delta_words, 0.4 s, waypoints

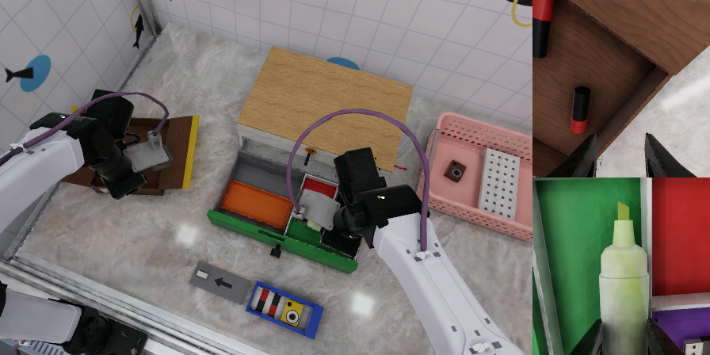R 128 671 167, -15 98 13, 38 -7 92, 24. L -288 678 273, -4 99 10, 53 11 -84, 28. Camera 753, 0 92 38, 100 0 0

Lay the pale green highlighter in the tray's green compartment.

R left 2 down 8 near 13 tipnear 4 ccw 2 tipleft 1 close 11 L left 13 up 5 away 35 tipaway 3 cw 9 tipleft 1 close 1
